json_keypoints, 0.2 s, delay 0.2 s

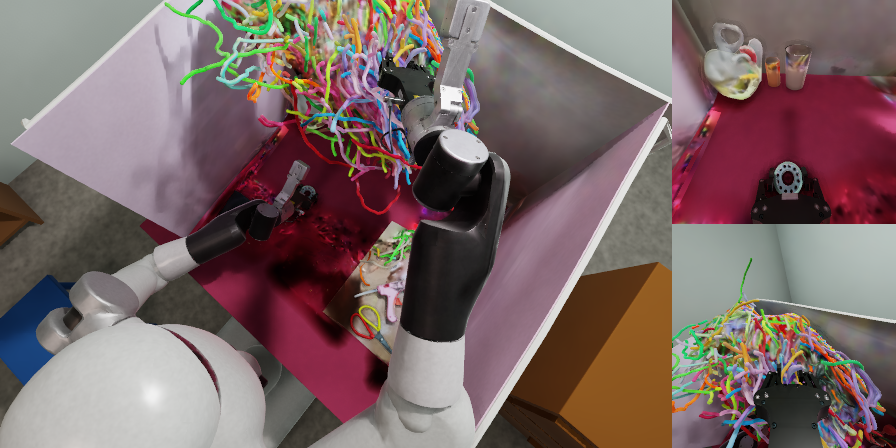R 645 81 613, 62 68 -40, 64 -73 -25, 28. L 513 224 15, 69 10 -71, 14 -99 0, 50. Camera 276 -105 1118, 19 17 -97, 66 -75 0
{"right": {"points": [571.0, -0.2, 660.3, 629.6, 98.9, 618.8, 660.3, 64.0, 606.7]}, "left": {"points": [429.8, 212.3, 101.2, 517.7, 189.3, 15.4, 508.0, 258.6, 15.5]}}

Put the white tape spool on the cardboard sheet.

{"right": {"points": [571.0, -0.3, 660.2, 638.6, 88.6, 615.2, 651.4, 74.1, 610.2]}, "left": {"points": [429.2, 211.0, 100.2, 514.1, 208.0, 14.3, 510.3, 236.3, 14.3]}}
